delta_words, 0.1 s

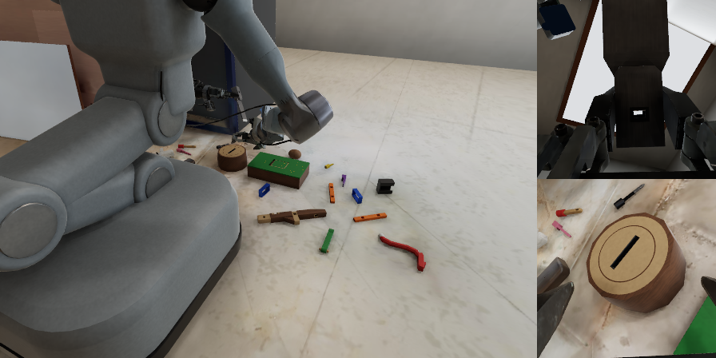R -108 632 1196, -47 64 61, 88 41 25, 101. L -126 446 1288, 95 3 -30, 26 42 87, 33. Camera 755, 0 56 83, 100 0 0

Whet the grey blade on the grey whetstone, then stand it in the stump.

R right 0 tipaway 0 L left 9 down 25 near 7 tipaway 7 cw 5 tipleft 4 close 33
